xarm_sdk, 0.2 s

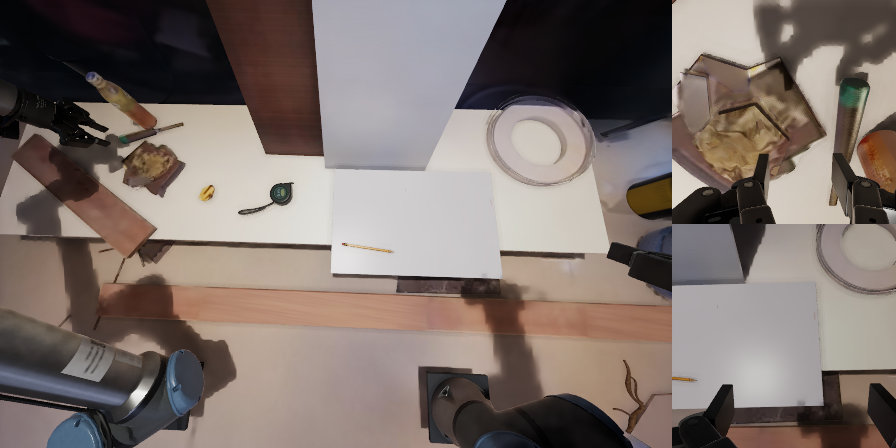R 372 -464 416, 46 0 -89, -2 -100 -1, 87. L 709 633 110, 10 -27 -96, 93 36 0, 45. Camera 327 -76 724, 22 2 -98, 3 -100 -2
right.set_servo_cartesian([372.4, -464.1, 416.3, -179.6, -27.3, -1.1])
right.set_gripper_position(847)
left.set_servo_cartesian([708.6, 632.6, 110.1, -180.0, 17.1, 111.0])
left.set_gripper_position(433)

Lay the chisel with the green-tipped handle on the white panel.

left.set_servo_cartesian([753.9, 658.3, 84.0, -180.1, 18.2, 112.5])
left.set_gripper_position(440)
